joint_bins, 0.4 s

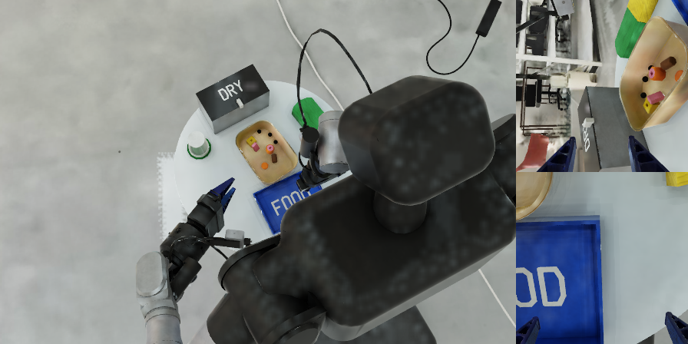R joints -24 -21 51 -109 -25 100 -26, 202 -68 67, 2 0 -100, -3 -100 0, 89. L joints 13 48 -19 -95 -41 -45 107, 274 155 169, 42 -86 -29, -32 16 -94, 39. Camera -32 246 1377, 25 -13 -96, -47 -89 0

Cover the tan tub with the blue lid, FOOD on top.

118 122 140 137 117 116 140 223 128 128 128 128 128 128 128 99
